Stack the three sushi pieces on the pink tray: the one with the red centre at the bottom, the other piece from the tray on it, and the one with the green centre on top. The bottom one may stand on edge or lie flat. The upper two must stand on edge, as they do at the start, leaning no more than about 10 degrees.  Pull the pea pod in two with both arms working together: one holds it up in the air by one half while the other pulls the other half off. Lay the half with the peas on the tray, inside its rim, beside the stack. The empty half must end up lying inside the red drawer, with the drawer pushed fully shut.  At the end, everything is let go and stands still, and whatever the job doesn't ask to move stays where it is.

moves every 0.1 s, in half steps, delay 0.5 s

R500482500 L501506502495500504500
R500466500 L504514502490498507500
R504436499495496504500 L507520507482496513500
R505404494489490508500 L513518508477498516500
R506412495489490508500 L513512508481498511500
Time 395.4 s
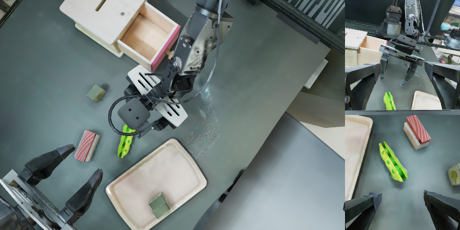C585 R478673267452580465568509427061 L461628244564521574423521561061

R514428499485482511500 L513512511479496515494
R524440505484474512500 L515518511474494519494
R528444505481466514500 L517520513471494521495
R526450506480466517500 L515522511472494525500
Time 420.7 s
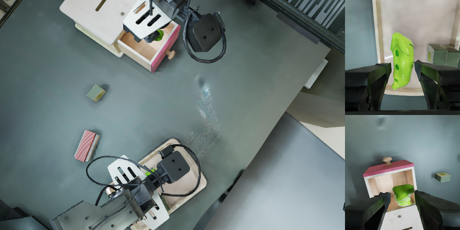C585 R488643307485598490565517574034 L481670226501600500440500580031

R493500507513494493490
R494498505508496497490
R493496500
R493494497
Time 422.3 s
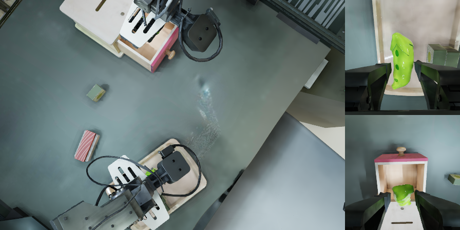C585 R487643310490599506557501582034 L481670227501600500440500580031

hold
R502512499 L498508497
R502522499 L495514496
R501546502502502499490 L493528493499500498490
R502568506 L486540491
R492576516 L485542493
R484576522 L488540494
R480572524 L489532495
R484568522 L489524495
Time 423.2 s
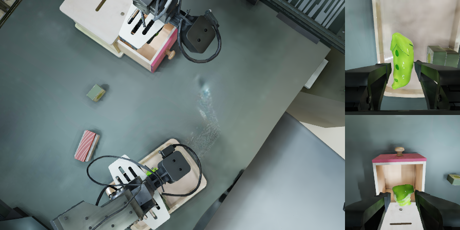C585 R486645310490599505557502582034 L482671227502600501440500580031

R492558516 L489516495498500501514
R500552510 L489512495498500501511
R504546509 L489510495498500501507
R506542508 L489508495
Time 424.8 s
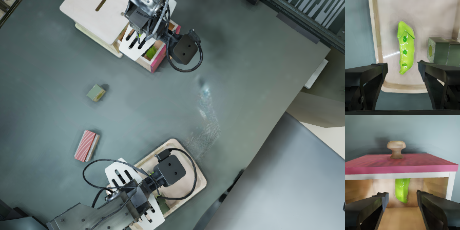C585 R481670312491599505557501582040 L479669225500600499442501582042

R496416495 L521482495504536495500
R493410490495500504500 L519482496503530498500
R517426475495500504488 L520482498505530496505
R539440462497500502488 L518484494503532498505
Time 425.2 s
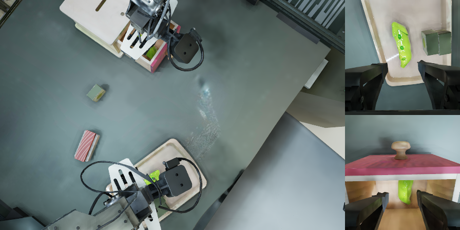C585 R483670314492599508558498582040 L480666224500600499463501593042

R544452456495498504493 L516486495502528496500
R553466450494496502484 L518486497502526496500
R557478449494498502485 L518486497502528496500
R559482445494498502492 L519486496502528496500
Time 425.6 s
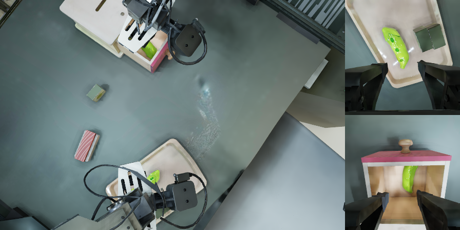C585 R484659315493599508559497581035 L481665222500600499482501598043

R559504448495498504492 L518486494503530498500
R554522449495498504493 L517488493503532498500
R544530458 L518486494502528496500
R525552480 L518488494500528497500
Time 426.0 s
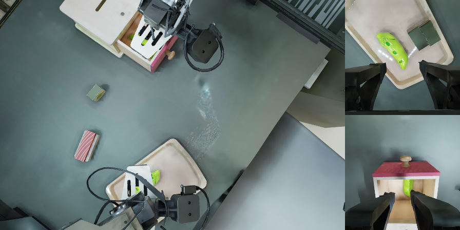C585 R493655308493599508558497581015 L482664222500600500500500600046

R508568494 L516488495500528497500
R500572497 L518488494502526499500
R500546497 L515490494502516499500
R500538500 L517490493502524499505
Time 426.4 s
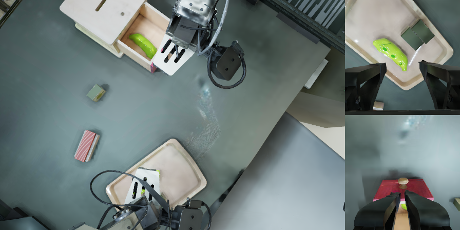C585 R501657301491599507558500581005 L483664220500600500517500599046

R500538500 L518490494500532497505
R499528498 L515492497500526497500
R500516500 L516492495500528497500
R500506500 L516492491502534499500
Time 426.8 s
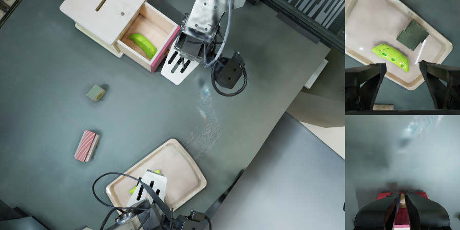C585 R503667299491599506557500582005 L484663220500600500532500595046

L519490489502540499500
L521490488502542499500
L520494490502542499500
L520496490502542499500
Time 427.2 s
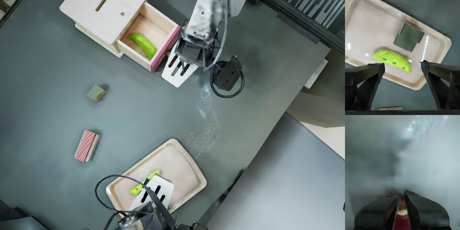C585 R503673299491599506557500582005 L485663219500600500549500587051

L517502493502528499500
L515506497500514497500
L512510499500508497500
L508512497499506498500
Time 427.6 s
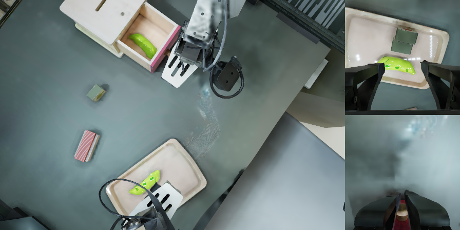C585 R503673299491599506557500582005 L487663217500600500570500572051

L505508496
L502506496
L499504496
L501502494
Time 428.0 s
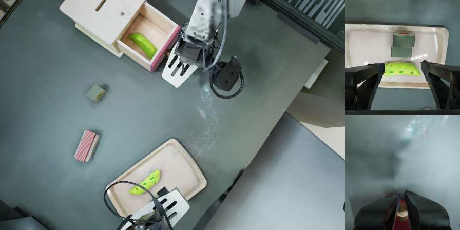C585 R503673299491599506557500582005 L488664217500600501578500562051

L499502496
L499502496
L499504496
hold
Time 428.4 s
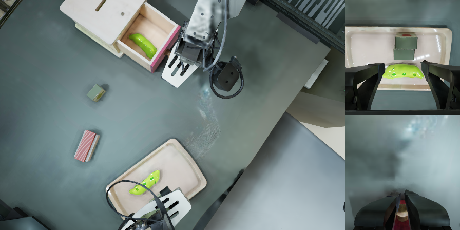C585 R503673299491599506557500582005 L489665217501600501580499561051

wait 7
L501506502
L502512499
L500526500
L501534502
L501526502
L501522502
L501520502
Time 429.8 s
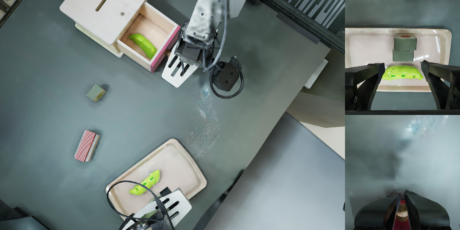C585 R503673299491599506557500582005 L489666216500600500580500561051

L503520500
L500518500
L501514502
L500516500
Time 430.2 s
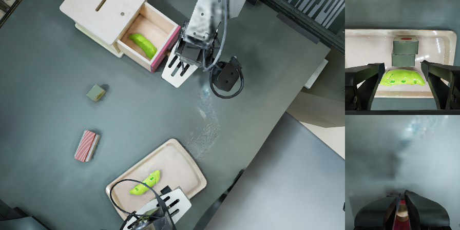C585 R503673299491599506557500582005 L489671216500600500580500560051

L500516500
L500512500
L500506500
hold
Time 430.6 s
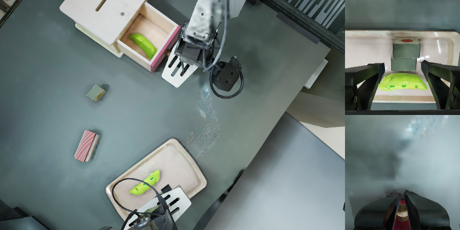C585 R503673299491599506557500582005 L490674216500600500580500560051

hold
hold
hold
hold
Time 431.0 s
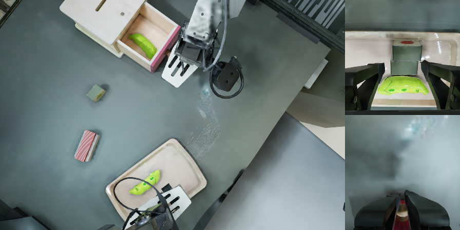C585 R503673299491599506557500582005 L490676216500600500580500560051

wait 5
L501500502500502500475
L500500500500502500475
L500500500500500500487
L503500500500500500490
L500500500500500500490
L500500500500500500490
R495500504 L500490500
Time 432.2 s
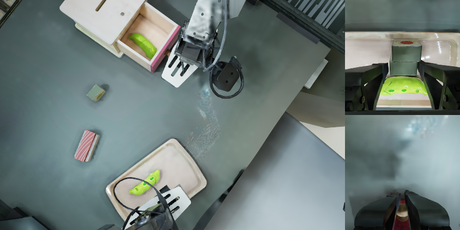C585 R503673299491599506557500582005 L490676216500600500580500560038

R490500507 L498482501
R475498516499502498500 L500458503
R463496527 L505432504
R451494535 L509420506
R444492538 L511418505
R438492545 L517442493
R440490541 L523462481
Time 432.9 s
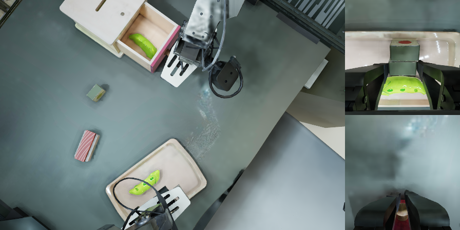C585 R502673300491599506557500582005 L489676216499600500580501560037

R459490529 L520478480
R465492523 L518480484
R467490519 L515482494
R464490519498500504500 L515482497
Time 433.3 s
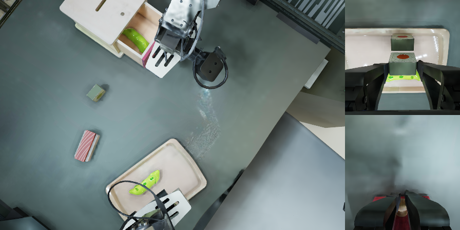C585 R492673306493600506557499582005 L488665216498600499580502560037

R467490516 L515484497
R476490508 L513484498
R479488505 L513484501
R477488506 L511484502
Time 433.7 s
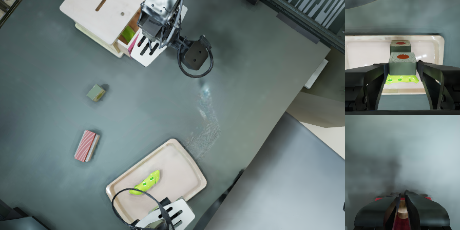C585 R487672311493600507558499582005 L490664212498600499580502560037

R476490508 L511484505
R475488506 L512484503
R476490505 L508488501
R481490504 L504492499
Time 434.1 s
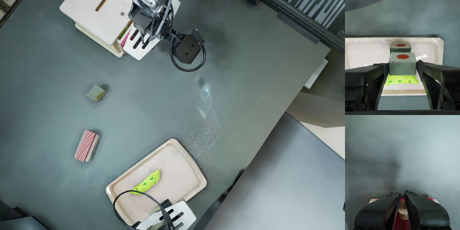C585 R484672314493600507558498581005 L491664211498600499580502560037

R483490500 L503496500
R487492499
R486492501
R487494502
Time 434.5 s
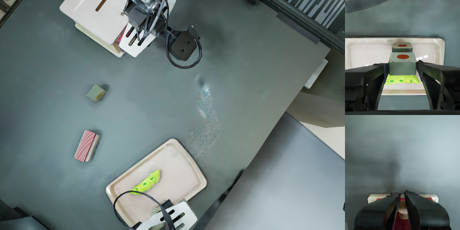C585 R481672315493600506558499581005 L492663212500600500580500560037

R488492501
R487494502
R488494501
R493496500
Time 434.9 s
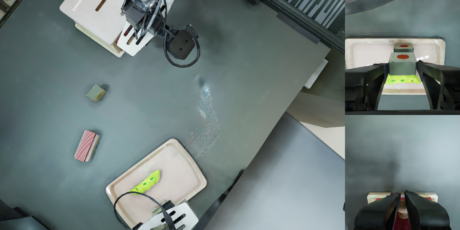C585 R480671315493600506558499582005 L492662212501600500580499560037

R496498501
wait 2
L499508498
L499512498
L497518500
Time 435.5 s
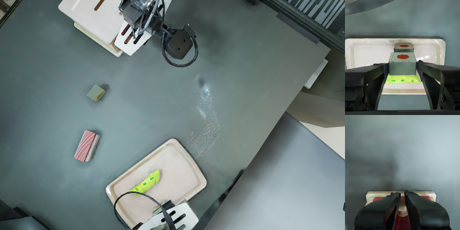C585 R479671315492600506558500581005 L492662212501600500580499560037

L496522498
L493528497
L490530497497500507490
L489528495497500507490
L489528495497500507490
L489522495
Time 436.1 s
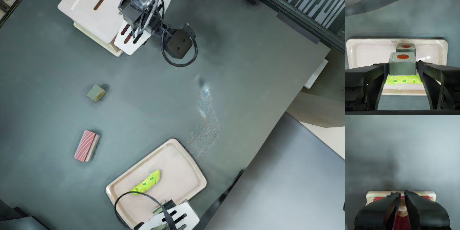C585 R479671315492599506558500582005 L493662212502600501580498560037

L486518495
L486516495
L488516494
L489514495
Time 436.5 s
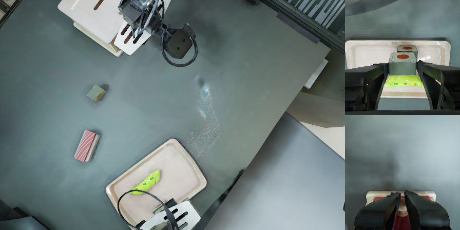C585 R479671315492599506558500582005 L494665212502600501580498560037

L488514497
L490510497
L496506498
L499504498
hold
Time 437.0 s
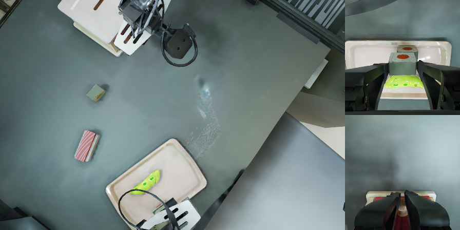C585 R479671315492599506558500582005 L493666212501600501580499560037

hold
hold
hold
hold
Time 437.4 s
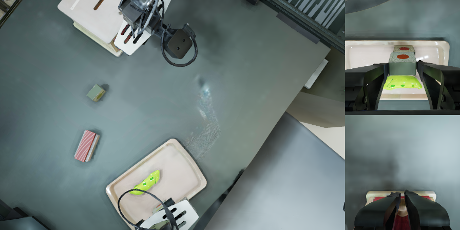C585 R479671315492599506558500582005 L492667212500600500580500560037

hold
hold
L498500501500500500519
L500500500500500500519
L500500500500500500513
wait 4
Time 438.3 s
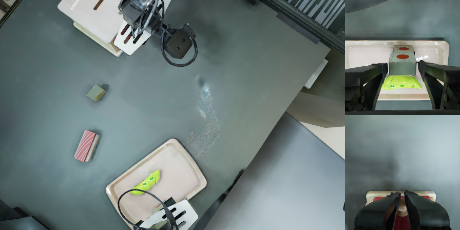C585 R479671316492599506558500582005 L492667212499600500580501560053

R511500495 L500486500
R519502486 L500472500
R539474472500500500524 L498440504
R558444461499500498524 L505406514503498493500
R573440465499498498530 L492424540503496493500
R581452479500498497519 L477458564502492496500
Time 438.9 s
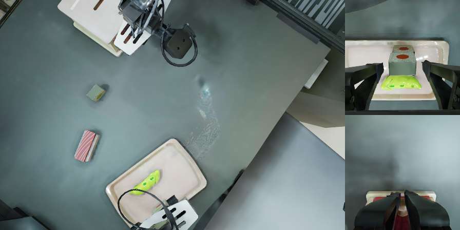C585 R479671316492599506558500581005 L492667211499600500580501560054

R579462487500498497510 L466480583500488497500
R561480495 L478482562502492496500
R551500503 L479486560502492496500
R546508506 L474490563500494497500
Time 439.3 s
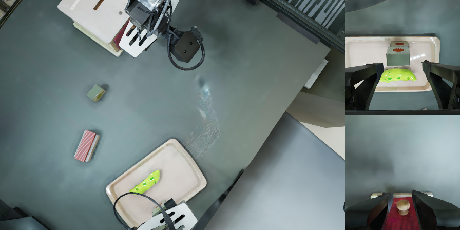C585 R485664312491599506560501580035 L490658212497600499580503560054

R551510505 L465492577500490497500
R542510504 L476492562502490496500
R530510503 L476494559500492497500
R522510504 L476498566500494497500
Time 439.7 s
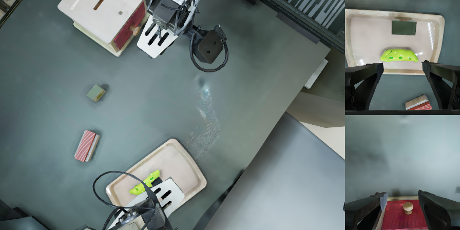C585 R493658310491599505560502580045 L485658222496600498576504564054

R520510503 L464500580500490497500
R520510503 L473498562500492497500
R518510502 L473496562503492498500
R514508502 L474500566503494498500
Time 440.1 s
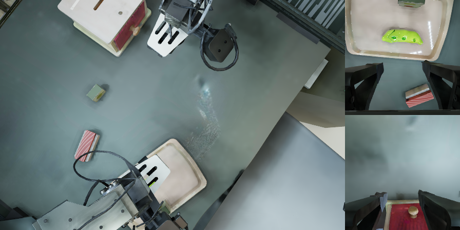C585 R497658310491599505560502580045 L478658232496600498573504568054

R508504501 L464500580502492496500
R504504502 L474496566502494496500
L472496564502494496500
L472498567503496498500
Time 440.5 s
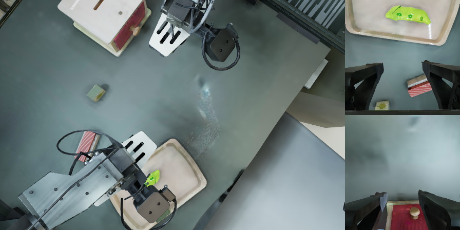C585 R499658311491599505559501581045 L472659242496600497570505571054

L464498580505494496500
L472496564505494496500
L470494564505494496500
L470496571505498496500
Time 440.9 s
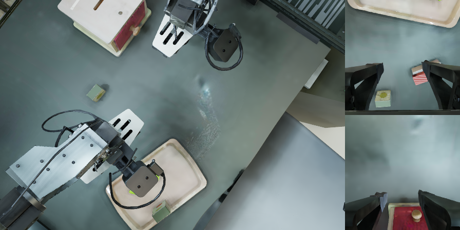C585 R500659311492599506559500581045 L467660251497600496568505574054

L461498583506496495500
L470494564505496496500
L472500560505496496500
L477504556505500496500
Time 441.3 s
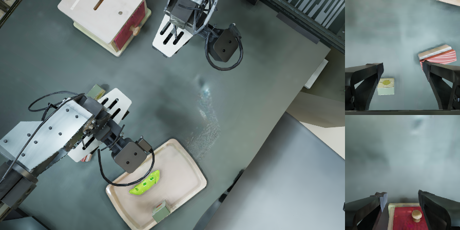C585 R500659311492600506559500581045 L461662262497600497565504576054

L475506555506498495500
L477502551506498495500
L483500544505498496500
L489496533
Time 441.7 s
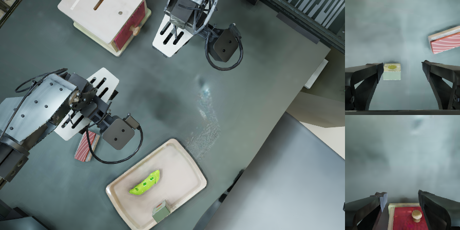C585 R500659311492600506559500581045 L455663272498600498564503577054

L495498524
L497502517506500498500
L498506514
L498510511
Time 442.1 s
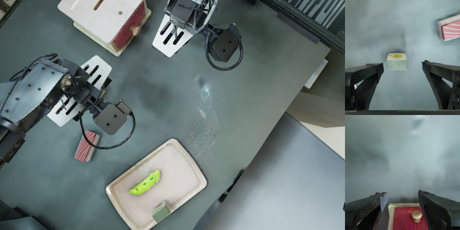C585 R500659311492600506559500581045 L452666278499600499564502577054

L497512507
L496512505
L495508504
L495502504
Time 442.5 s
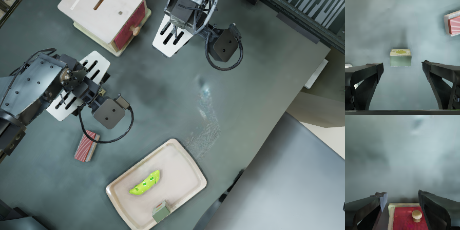C585 R500659311492600506559500581045 L451667281500600500563500577054

L495498504
L495498504
L495496504
L495498504
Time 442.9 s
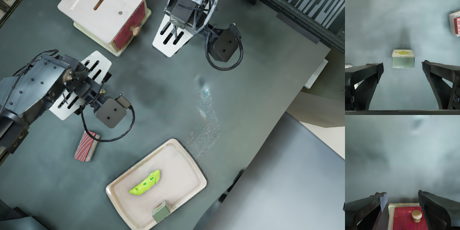C585 R500659311492600506559500581045 L451670281500600501563500577054

L495496504
L494498502
L497496502
hold
L503496500
L501496502
hold
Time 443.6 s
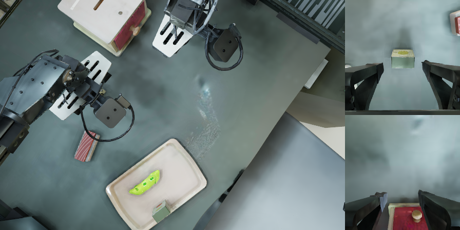C585 R500659311492600506559500581045 L451670281500600501563500577054

hold
L503496500
hold
L503504500
L501510502
L500520500
L499526498
L499528498497500500500
L499530498
L498530497
L498528497
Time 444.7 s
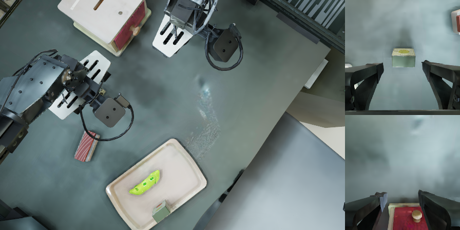C585 R500659311492600506559500581045 L451670282500600502563499577054

L498528497
L498526497
L498522497
L496518495
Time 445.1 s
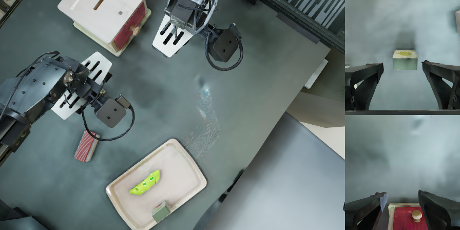C585 R500659311492600506559500581045 L451673282501600502564498577054

L496514495
L498514497
L496512498
L498510497
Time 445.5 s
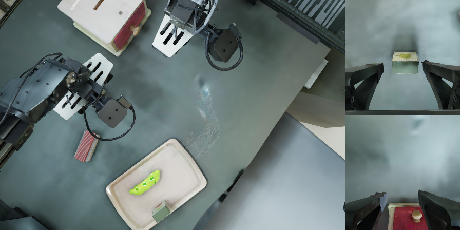C585 R500659311492600506559500581045 L451675282501600502564498577054

L500506497
hold
hold
hold
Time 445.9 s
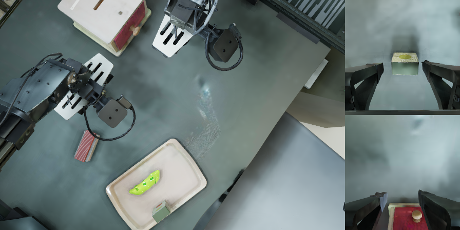C585 R500659311492600506559500581045 L451676282501600501564499577054

hold
hold
hold
hold
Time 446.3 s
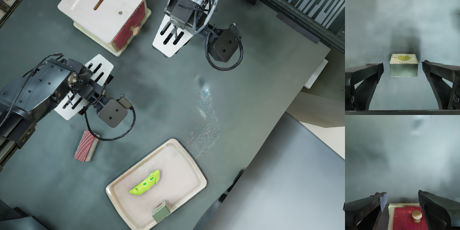C585 R500659311492600506559500581045 L451677282500600501563499577054

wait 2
L500500500499500498472
L500500500499500498472
L498498501500500500484
L500500503500500500490
L498498501500500500490
L498498501500500500490
L498480501
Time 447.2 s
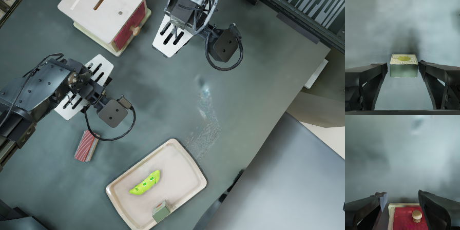C585 R500659311492600506559500581045 L451677282501600500563499577037

L498462501
L509430486502502499490
L527398473506504498490
L543410454506506498490
L556440437506510498490
L555464426504510499490
